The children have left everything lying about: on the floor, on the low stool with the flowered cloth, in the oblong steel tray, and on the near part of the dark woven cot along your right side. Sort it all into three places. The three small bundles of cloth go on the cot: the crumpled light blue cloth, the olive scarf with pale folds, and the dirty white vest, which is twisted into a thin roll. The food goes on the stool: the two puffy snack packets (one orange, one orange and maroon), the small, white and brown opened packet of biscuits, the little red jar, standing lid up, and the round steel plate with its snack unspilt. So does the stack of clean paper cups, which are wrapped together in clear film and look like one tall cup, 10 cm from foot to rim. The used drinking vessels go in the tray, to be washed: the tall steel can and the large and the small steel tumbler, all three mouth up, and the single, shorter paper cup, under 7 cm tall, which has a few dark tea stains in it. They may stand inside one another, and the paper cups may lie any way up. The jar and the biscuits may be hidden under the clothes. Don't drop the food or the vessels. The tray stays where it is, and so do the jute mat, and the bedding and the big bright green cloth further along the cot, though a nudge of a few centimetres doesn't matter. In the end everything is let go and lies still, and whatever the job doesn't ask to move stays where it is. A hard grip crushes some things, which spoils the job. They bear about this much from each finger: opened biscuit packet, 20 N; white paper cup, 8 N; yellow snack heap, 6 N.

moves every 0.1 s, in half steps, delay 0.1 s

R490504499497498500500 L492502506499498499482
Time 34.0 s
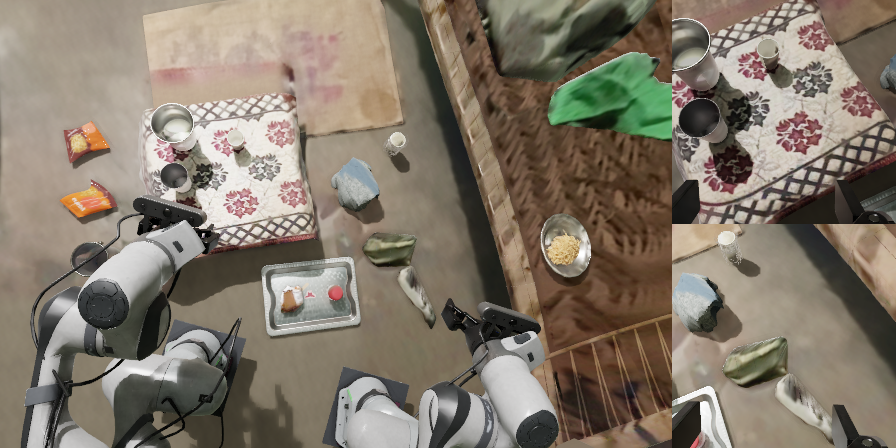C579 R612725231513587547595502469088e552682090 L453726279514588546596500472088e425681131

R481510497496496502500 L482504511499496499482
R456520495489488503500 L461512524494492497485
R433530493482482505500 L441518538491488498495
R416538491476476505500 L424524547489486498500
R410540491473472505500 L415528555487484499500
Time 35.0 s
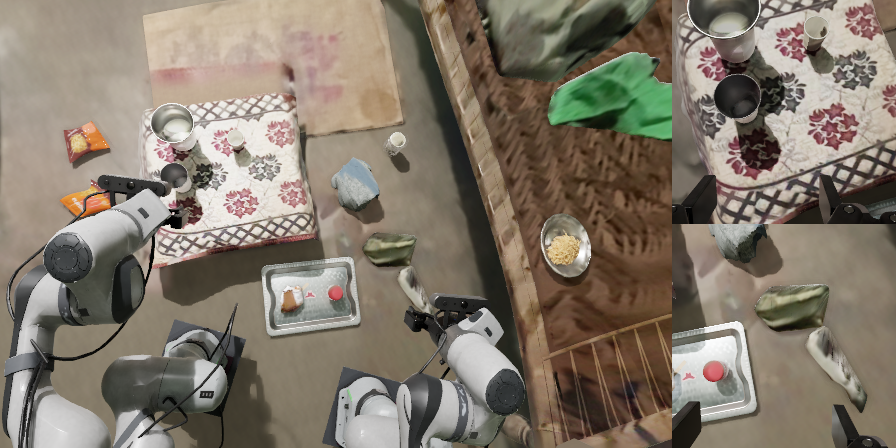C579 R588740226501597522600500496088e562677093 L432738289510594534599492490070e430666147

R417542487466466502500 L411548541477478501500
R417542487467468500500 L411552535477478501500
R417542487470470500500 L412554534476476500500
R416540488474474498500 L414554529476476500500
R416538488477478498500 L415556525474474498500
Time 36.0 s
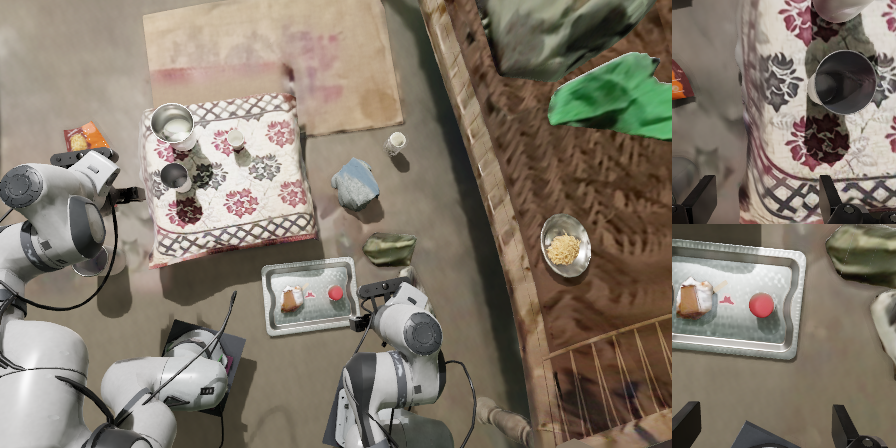C579 R561755222501600498598499520088e569667104 L404759296509599512597488520070e431655179

R482508502 L427556512482472484500
R489506503 L427556509484474482500
R490504502 L425556508486476482500
R490504502 L425556508491478481500
R490504502 L425556508493478480500
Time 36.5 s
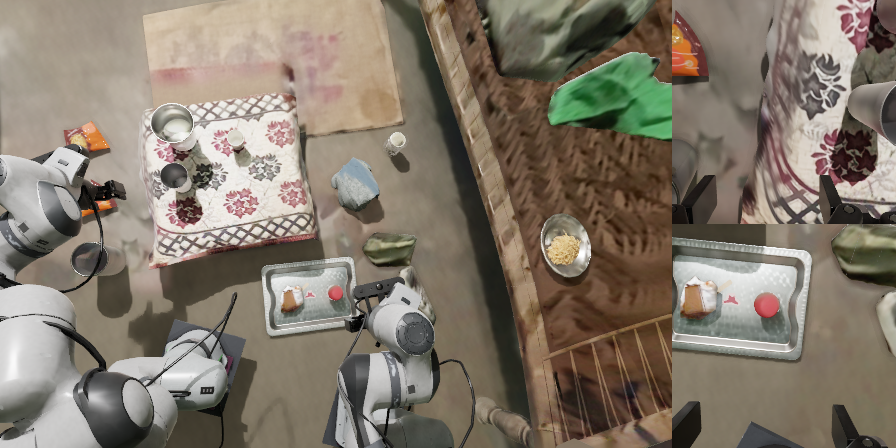C579 R559756222501600499598499519088e569667104 L390770297518598507590481538070e430654196

R493504502 L425556508499478480500
R496502499 L427556509501478482500
L425556510503480481500
L425556510506480481500
L423556511509480481500
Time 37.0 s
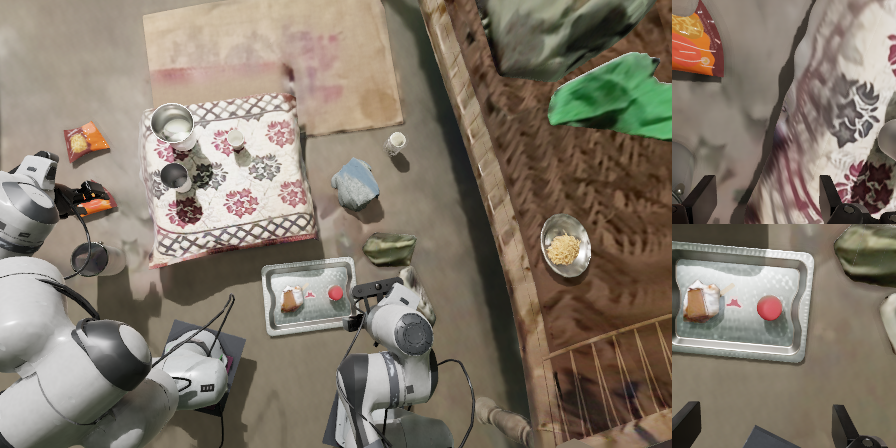C579 R558756222500600499598500518088e569667104 L377781297527595513580470551070e427657211

L422556508511480483500
L422556508512480481500
L424554509513480482500
L424554512515482484500
L423554513516482485500
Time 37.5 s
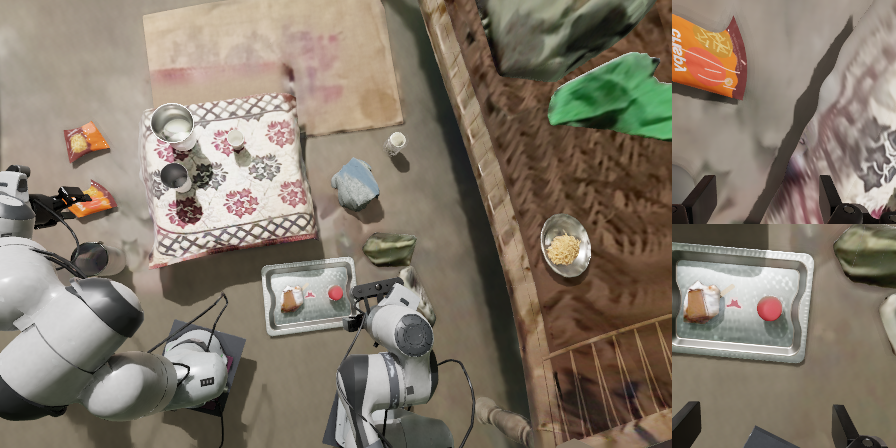C579 R558756222500600500598500518088e569667104 L363793297533591525568458560070e422664225

L426554516516482485500
L424554518516484485500
L424554518516484485500
L423554519516486485500
L423552519515488487500
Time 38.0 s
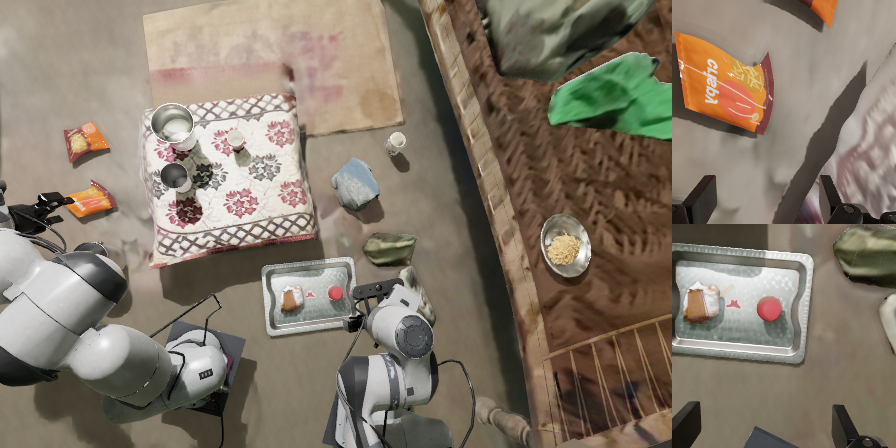C579 R558756222500600500598500518088e569668103 L348803297535586538557448564070e413673234

L429548519514490491500
L444536520511494494500
L456530519508498494500
L464522521507500495500
L468516520507502495500
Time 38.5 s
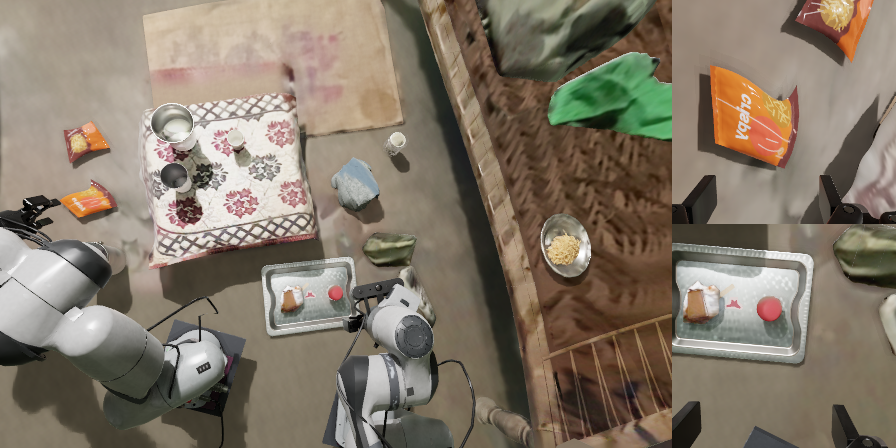C579 R558756222500600500598500518088e569668103 L337811297535583543552444565070e404681239

L473514518507502495500
L477512514507502495500
L482510514507502495500
L484508512507502495500
L486508512507502495500
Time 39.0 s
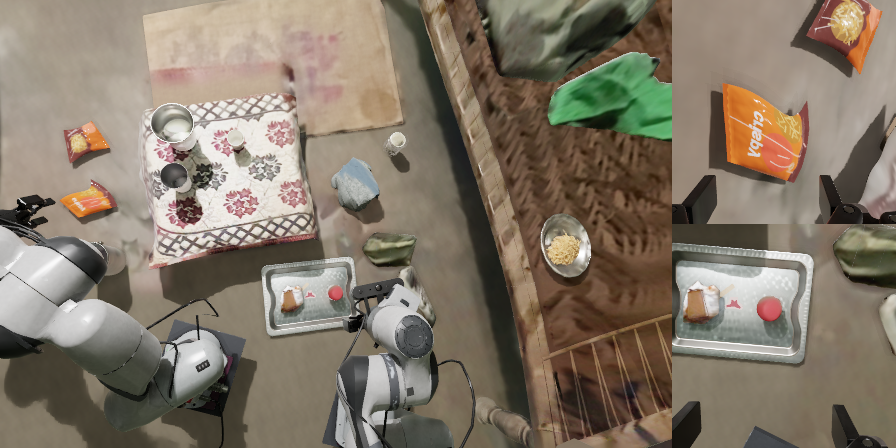C579 R558756222500600500598500518088e569668103 L333814298536583543552444565070e400686241

L486506512506502497500
L489506512506502497500
L494502513506502497500
L498500511507502495500
L501498511507500495500
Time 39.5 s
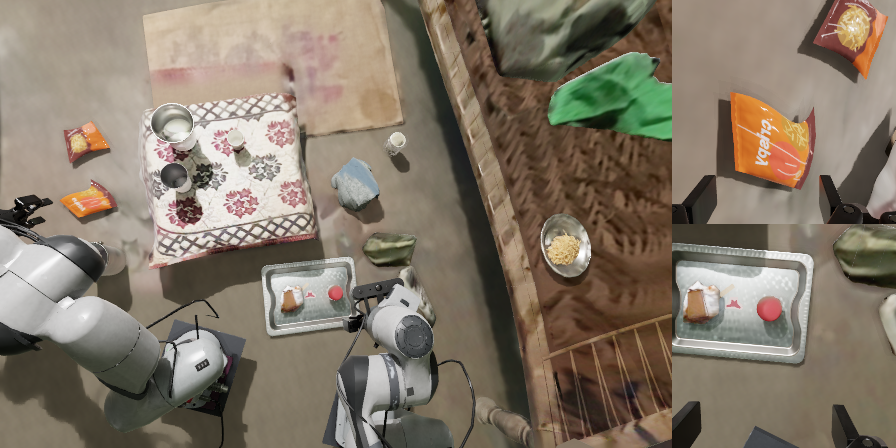C579 R558756222500600500598500518088e569668103 L330815299536583543552444564070e399688241

L502496510507500495500
L503496508507500495500
L503496508507502495500
L502496507
L500498503
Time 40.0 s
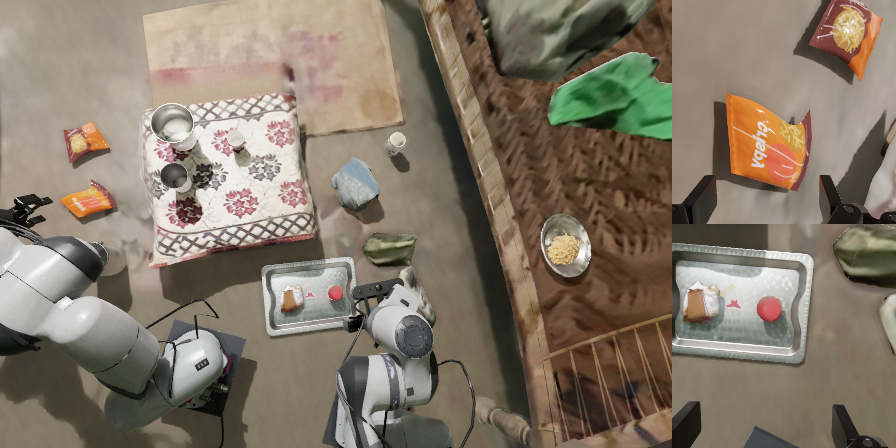C579 R558756222500600500598500518088e569668103 L331815300537581545551442563070e398688241

hold
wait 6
L501504501
L500508503
L502514504
L500518506
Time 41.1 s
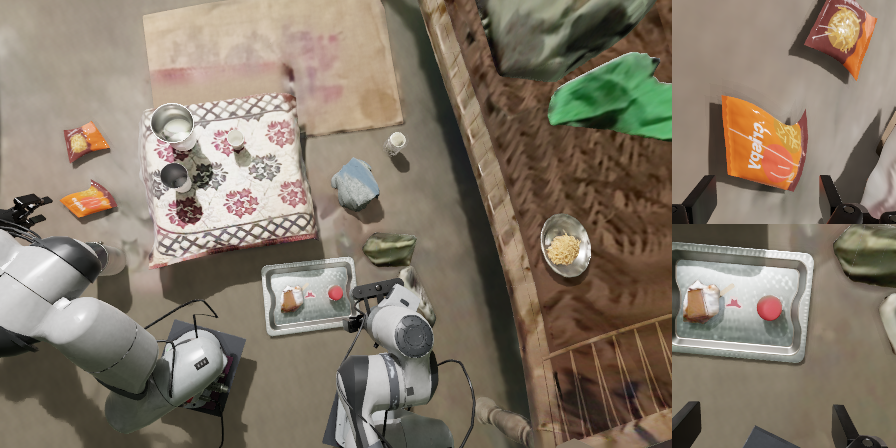C579 R558756222500600500598500518088e569668103 L331815300538580546551441562070e397689241

L500518506
L497520506
L497520506
L496518504
L496520504
